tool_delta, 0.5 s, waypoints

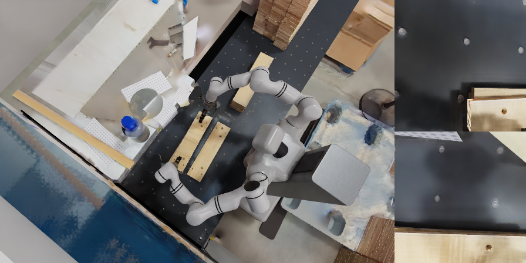R 38 1260 401, -15 97 -18, 44 24 87, 62. L -112 1259 119, 8 97 21, 46 -22 86, 62. Camera 1306, 0 97 24, 100 0 0

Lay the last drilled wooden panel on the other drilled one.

R478485467501500500500 L479517467499500502500
